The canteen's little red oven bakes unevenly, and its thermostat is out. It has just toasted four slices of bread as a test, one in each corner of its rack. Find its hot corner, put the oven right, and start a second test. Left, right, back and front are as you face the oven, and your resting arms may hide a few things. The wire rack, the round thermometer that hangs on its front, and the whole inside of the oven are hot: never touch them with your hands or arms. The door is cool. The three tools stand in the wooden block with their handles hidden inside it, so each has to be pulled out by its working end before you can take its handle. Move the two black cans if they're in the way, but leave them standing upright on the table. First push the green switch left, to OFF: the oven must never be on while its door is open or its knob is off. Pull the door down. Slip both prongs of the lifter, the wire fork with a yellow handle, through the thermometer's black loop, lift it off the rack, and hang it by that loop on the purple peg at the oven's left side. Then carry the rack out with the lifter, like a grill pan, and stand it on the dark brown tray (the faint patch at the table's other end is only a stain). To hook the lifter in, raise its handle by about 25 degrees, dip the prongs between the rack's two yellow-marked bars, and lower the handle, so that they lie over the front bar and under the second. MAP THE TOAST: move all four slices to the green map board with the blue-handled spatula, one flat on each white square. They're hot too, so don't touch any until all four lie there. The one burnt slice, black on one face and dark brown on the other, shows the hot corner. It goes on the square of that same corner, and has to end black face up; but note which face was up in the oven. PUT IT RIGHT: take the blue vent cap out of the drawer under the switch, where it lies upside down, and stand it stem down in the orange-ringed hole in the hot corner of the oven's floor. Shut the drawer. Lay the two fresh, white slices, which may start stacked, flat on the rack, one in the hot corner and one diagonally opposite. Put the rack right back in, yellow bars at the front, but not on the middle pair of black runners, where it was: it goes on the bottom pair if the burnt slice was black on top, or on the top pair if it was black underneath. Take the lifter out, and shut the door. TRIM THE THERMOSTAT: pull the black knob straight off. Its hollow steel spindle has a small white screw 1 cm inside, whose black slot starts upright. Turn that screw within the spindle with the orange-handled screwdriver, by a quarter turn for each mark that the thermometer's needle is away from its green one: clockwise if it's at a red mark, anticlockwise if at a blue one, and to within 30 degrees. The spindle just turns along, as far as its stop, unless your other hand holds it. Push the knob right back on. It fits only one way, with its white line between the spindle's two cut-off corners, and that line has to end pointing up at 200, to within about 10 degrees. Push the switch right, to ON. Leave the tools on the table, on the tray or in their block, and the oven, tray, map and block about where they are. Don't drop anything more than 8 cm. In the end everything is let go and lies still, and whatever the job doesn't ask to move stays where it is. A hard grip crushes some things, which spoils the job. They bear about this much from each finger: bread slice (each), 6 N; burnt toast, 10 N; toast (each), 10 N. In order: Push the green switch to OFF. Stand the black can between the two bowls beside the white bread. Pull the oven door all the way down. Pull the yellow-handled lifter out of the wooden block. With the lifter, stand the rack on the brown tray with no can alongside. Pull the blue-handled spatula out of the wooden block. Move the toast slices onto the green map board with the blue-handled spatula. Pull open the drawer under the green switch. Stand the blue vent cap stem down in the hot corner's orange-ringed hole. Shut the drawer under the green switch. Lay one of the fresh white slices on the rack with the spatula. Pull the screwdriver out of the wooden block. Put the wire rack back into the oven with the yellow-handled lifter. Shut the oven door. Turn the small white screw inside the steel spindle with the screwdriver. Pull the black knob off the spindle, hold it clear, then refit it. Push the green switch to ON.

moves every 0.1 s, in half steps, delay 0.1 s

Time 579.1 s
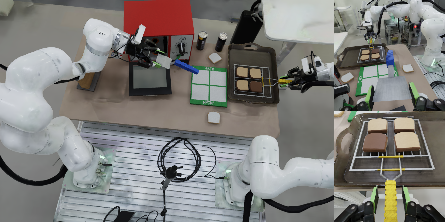C567 R667782416423563508511500599046e686726297 L501722407591536479479497402063e391658320

L515502490501498494490
L513500493501498494490
L513502493501498494490
L513500493501498494490
L511502495504498496490
